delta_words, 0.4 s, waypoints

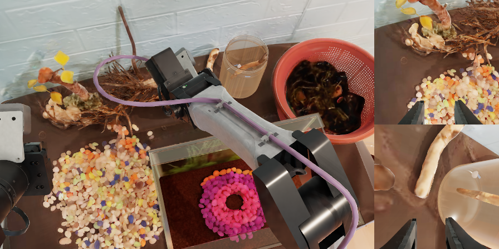R 45 688 380, 29 75 60, 76 -56 33, 21. L -247 519 172, -3 72 69, 100 0 5, 22. Camera 754, 0 92 38, 100 0 0

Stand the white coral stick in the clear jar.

R down 6 away 6 tipaway 6 cw 7 tipleft 9 close 1 L right 0 tipaway 0 open 1
